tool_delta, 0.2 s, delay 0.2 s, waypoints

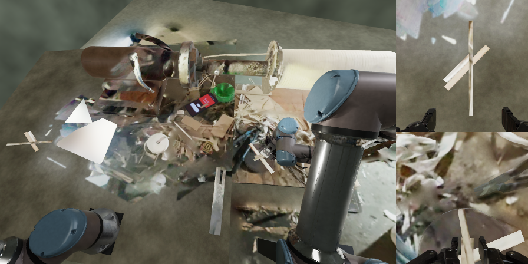R 329 985 378, 0 100 0, 21 0 -98, 31. L -951 611 382, 0 100 0, 3 0 -100, 88. Camera 1053, -7 88 47, 100 8 0

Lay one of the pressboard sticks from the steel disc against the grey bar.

R523497518500500481491 L500499501500500500500
